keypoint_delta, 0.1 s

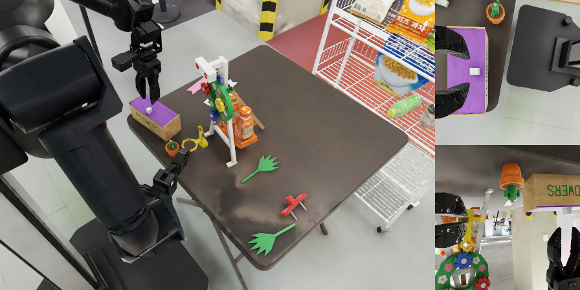R -103 879 678, 42 4 91, 6 -100 2, 8. L -251 843 885, -11 99 -13, -76 0 65, 45. Camera 820, 0 78 63, 100 0 0

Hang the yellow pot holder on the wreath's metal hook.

R522498514500491500498506501 L500500500496500503503500497
